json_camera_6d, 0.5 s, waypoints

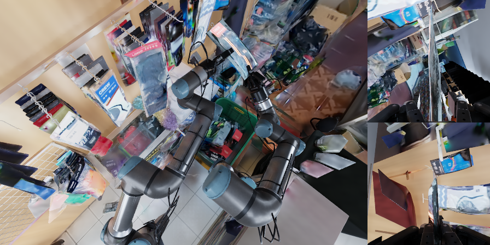R 305 -260 890, -47 -87 -16, -38 3 93, 9. L 205 -321 859, 74 -61 29, 31 -8 -95, 50. Camera 1252, 0 -35 -94
{"right": {"position": [0.305, -0.260, 0.890], "rotation": [0.796, -0.499, 0.343, -0.377, 0.035, 0.925], "gripper": 0.009}, "left": {"position": [0.205, -0.321, 0.859], "rotation": [-0.599, -0.790, -0.130, 0.312, -0.081, -0.947], "gripper": 0.050}}

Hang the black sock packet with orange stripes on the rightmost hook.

{"right": {"position": [0.305, -0.260, 0.889], "rotation": [0.796, -0.499, 0.344, -0.378, 0.035, 0.925], "gripper": 0.000}, "left": {"position": [0.167, -0.290, 0.843], "rotation": [-0.436, -0.757, -0.488, 0.518, 0.233, -0.823], "gripper": 0.050}}
